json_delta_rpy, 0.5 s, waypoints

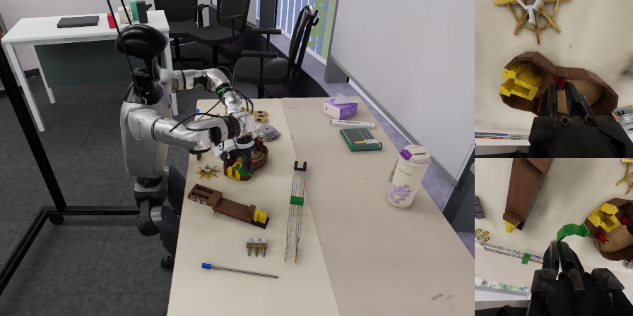R 301 -125 109, 12 -6 -99, -19 98 -8, 4. L 262 44 38, 0 -1 -100, -7 100 -1, 14. Camera 257 -963 768, 1 81 -59, 100 -2 0

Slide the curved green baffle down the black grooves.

{"right": {"position": {"x": -0.1, "y": -0.2, "z": 0.2}, "grip": 0.00}, "left": {"position": {"x": 0.9, "y": -1.2, "z": 0.5}, "rotation": {"roll": 0.1, "pitch": -0.3, "yaw": -12.6}, "grip": 0.00}}
